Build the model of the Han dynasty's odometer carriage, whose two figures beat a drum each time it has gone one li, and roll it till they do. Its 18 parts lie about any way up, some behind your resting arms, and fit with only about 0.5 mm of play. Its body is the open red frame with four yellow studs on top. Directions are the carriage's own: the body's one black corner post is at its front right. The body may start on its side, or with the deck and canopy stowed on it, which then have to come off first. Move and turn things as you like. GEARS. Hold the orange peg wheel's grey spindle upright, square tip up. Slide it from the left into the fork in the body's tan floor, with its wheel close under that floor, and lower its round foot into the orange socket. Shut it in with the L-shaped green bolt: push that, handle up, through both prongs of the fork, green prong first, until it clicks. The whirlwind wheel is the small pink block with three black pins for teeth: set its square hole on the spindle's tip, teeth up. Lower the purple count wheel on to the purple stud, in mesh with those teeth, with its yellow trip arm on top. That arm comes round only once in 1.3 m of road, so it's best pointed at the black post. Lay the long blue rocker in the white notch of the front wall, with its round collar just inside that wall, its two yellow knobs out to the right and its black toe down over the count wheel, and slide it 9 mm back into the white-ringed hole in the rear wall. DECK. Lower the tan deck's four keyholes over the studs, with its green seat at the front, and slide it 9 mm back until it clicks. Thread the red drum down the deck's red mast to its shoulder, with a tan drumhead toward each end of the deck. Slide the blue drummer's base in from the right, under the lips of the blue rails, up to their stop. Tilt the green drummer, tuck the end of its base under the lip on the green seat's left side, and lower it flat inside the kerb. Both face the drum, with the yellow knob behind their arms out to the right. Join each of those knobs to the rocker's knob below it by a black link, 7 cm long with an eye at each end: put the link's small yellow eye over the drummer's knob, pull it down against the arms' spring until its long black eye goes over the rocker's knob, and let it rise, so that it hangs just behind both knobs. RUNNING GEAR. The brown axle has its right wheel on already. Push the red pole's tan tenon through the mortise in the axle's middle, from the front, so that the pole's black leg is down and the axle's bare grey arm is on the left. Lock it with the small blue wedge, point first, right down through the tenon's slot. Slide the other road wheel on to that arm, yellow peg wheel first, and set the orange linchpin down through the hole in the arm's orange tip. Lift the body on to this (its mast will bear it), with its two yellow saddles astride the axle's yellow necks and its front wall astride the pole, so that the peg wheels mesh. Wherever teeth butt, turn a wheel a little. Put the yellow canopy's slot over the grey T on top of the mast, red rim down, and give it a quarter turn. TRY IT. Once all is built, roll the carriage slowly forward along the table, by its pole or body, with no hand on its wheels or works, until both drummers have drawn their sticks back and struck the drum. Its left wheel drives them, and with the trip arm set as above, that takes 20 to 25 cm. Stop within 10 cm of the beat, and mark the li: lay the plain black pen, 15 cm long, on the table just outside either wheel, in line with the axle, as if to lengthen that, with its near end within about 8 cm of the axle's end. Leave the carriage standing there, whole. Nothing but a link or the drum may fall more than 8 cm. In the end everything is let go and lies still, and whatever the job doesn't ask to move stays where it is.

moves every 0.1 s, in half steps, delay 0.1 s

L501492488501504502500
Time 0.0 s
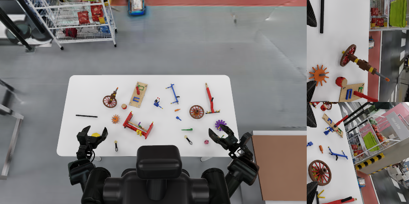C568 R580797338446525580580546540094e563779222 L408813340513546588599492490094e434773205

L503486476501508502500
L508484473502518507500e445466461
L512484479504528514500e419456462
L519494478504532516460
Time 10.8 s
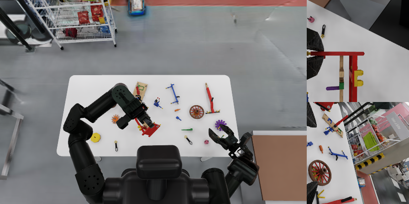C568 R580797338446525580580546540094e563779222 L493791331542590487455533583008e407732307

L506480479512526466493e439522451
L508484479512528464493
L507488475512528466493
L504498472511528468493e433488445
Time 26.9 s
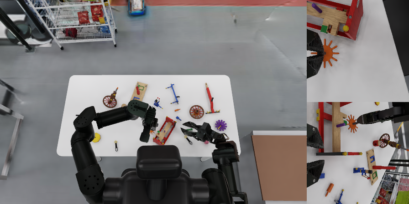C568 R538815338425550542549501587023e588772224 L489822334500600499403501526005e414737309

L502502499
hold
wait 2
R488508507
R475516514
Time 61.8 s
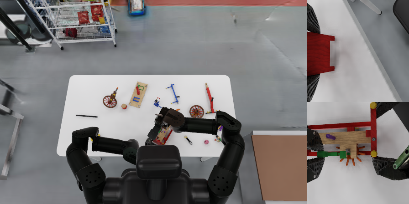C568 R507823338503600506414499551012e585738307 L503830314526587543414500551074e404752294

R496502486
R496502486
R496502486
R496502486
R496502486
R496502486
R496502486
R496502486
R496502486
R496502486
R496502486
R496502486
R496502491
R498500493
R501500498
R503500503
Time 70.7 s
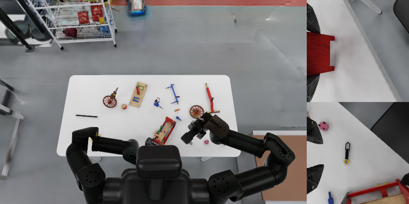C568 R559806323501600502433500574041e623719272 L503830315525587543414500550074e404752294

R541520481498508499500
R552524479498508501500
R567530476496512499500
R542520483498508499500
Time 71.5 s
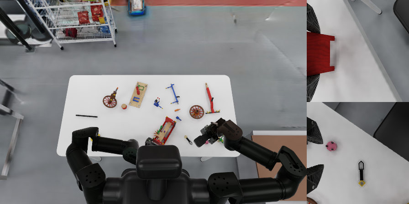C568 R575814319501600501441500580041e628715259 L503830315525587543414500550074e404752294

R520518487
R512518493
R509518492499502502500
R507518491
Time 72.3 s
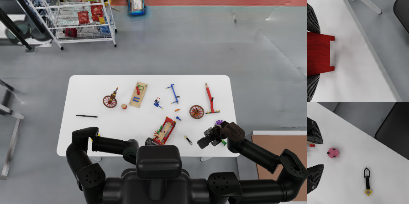C568 R580819317501600500443500582041e628715257 L503830315525587543414500550074e404752294

R500512494
R499506496
R499504498
R497504497
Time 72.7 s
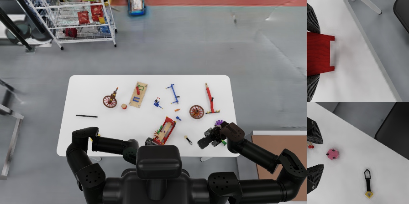C568 R581821317501600500444501583041e628715257 L503830315525587543414500550074e404752294

R497504497
R497504495
R499502498
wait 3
R500490500500506500500
R500478500500510500500
R498476499500520500500
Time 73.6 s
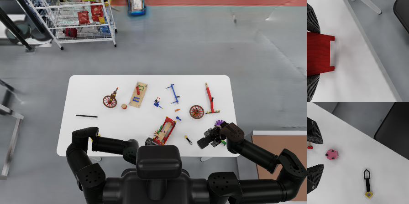C568 R580820316501600499446501584041e628715257 L503830315525587543414500550074e404752294

R499478504502528501500
R498486501500530500500
R499492504500534500500
R494498505502534501500
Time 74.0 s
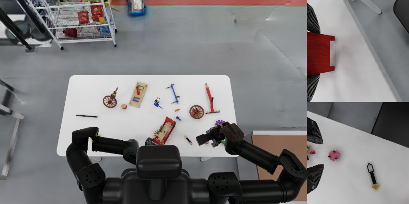C568 R581817316501600499468502595041e628715257 L503830315525587543414500550074e404752294

R494502505502532501500
R494508500499530502500
R494510500499528502500
R496506501500514500500
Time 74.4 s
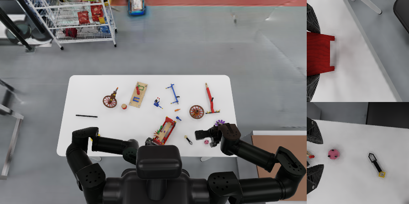C568 R581819316501600499490501599041e628716260 L503830315525587543414500550074e404752294

R496506501502506501500
R499510502502506501500
R499512498500508500500
R500510500500506500500
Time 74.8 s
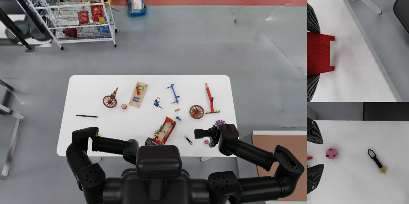C568 R580820317500600500494500600041e627717261 L503830315525587543414500550074e404752294

R498504499
hold
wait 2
R500516500
R500532500
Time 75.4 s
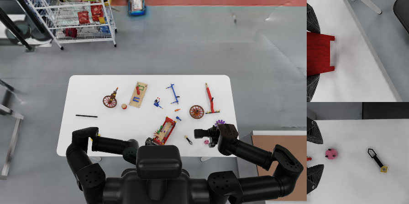C568 R580822317500600500496500600041e627718262 L503830315525587543414500550074e404752294

R501542496
R501540496
R501534496
R501520496
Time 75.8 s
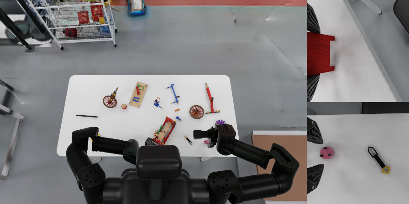C568 R580829317500600500496500600041e626720264 L503830315525587543414500550074e404752294

R499518496
R501518498
R499518496
R501516496
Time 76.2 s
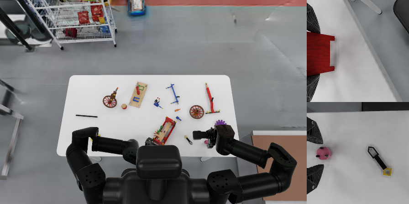C568 R580833317501600500496500600041e625722265 L503830315525587543414500550074e404752294

R501512498
R501512498
R499514498
R499512496
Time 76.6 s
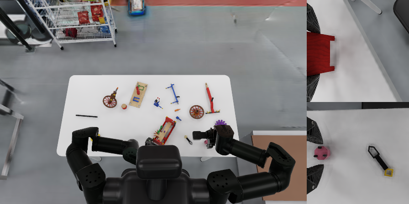C568 R580835317501600500496500600041e625723266 L503830315525587543414500550074e404752294

R501506496498500499460
R501502498498500499460
R501502498498500499469
R501502498500500500475
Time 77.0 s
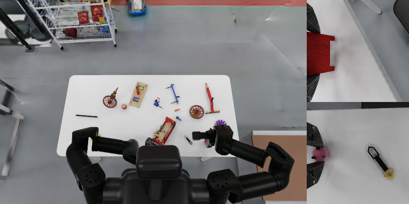C568 R580836317501600500496500600027e625723266 L503830315525587543414500550074e404752294

R501502498500500500475
R501502498500500500475
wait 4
R501496498
R501490498
R500480500
R501472504
R496456513
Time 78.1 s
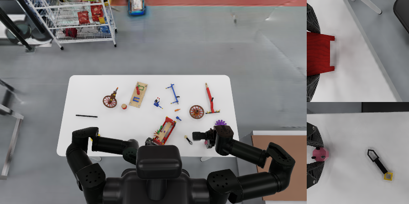C568 R580834315500600498496502600027e625722266 L503830315525587543414500550074e404752294

R492444521
R478428540502494501490
R469418549502490499490
R453416563506488500490
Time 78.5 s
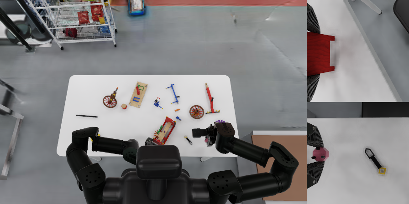C568 R578823318501600497494503600027e625720267 L503830315525587543414500550074e404752294

R443420561504488501490
R434424562504486501490
R430430563504486499490
R433444552504488499490e468514560
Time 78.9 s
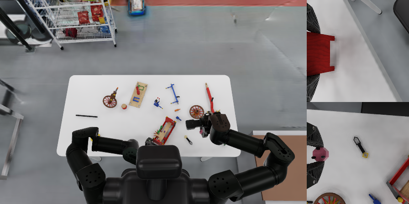C568 R566809329501600497485503599027e622720276 L503830315525587543414500550074e404752294

R436454542504490501490e469514551
R441466531501492502490
R438470528502490501490
R433472529504488499490
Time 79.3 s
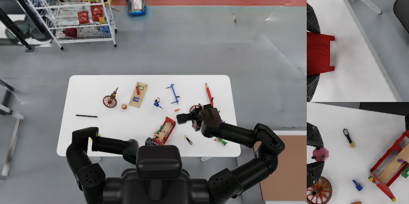C568 R554801335501600498478502597027e615722287 L503830315525587543414500550074e404752294

R435476523502488501490
R433484514502490501490
R430490511502490499490
R429494507501488498490
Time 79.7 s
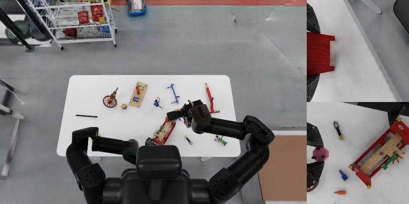C568 R540798339501600499471501596027e607723297 L503830315525587543414500550074e404752294

R431502501500488500490
R430508497502488501490
R434510491502490501490
R435518486500490500490
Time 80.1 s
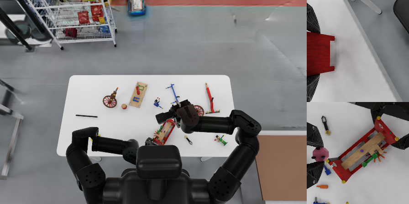C568 R526799338502600499463501593027e596725305 L503830315525587543414500550074e404752294

R437524482500490500490
R441526481500490500490
R446532478500490500490
R448536477502492501490
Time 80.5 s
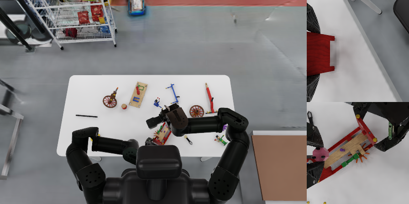C568 R514804334502600499456501590027e586728310 L503830315525587543414500550074e404752294

R453536476500492500490
R471520485
R480518490500496500490
R481520493
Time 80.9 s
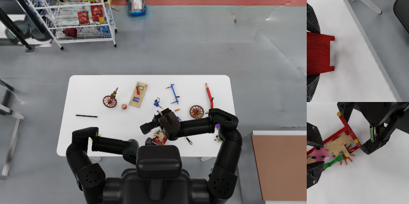C568 R506810330502600499452502588027e579733312 L503830315525587543414500550074e404752294

R481524488502496499490
R484518491
R488514492500496500490
R492510498
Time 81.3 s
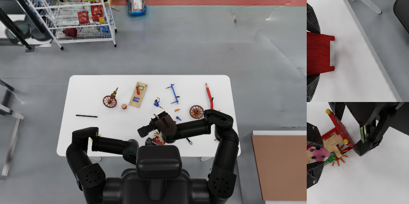C568 R503815328503600500450502587027e576735312 L503830315525587543414500550074e404752294

R494510498
R494510498
R494512498
R494512500
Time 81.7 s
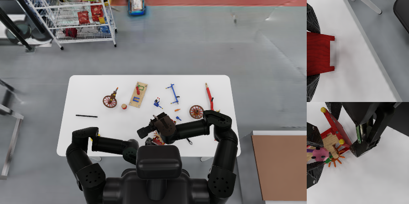C568 R502817327503600500450502586027e575736312 L503830315525587543414500550074e404752294

R496508501
hold
hold
R498498501
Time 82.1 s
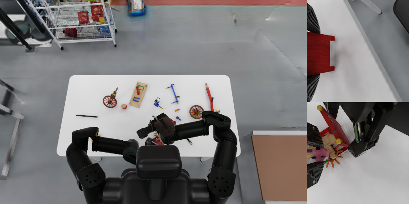C568 R502819327503600500450502586027e574738311 L503830315525587543414500550074e404752294

R498498501
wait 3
R498498499
R499498498500504500490
R499502498
R499508498
R498508499
R498506501
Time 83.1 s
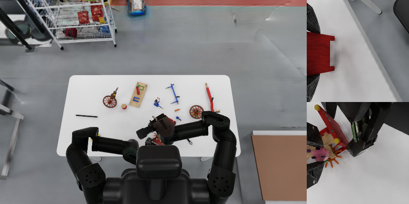C568 R501819326502600500451501587027e574738311 L503830315525587543414500550074e404752294

R499504502501494498490
R503502503501488498490
R505500504500498500490
R508502502500510500490
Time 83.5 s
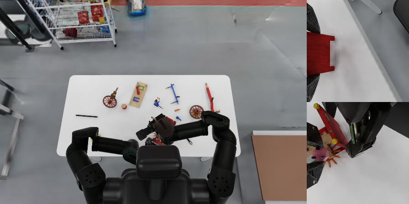C568 R501820326503600500447501585027e574738311 L503830315525587543414500550074e404752294

R506502500500514500490
R502500499500512500490
R499500498500506500490
R499502496
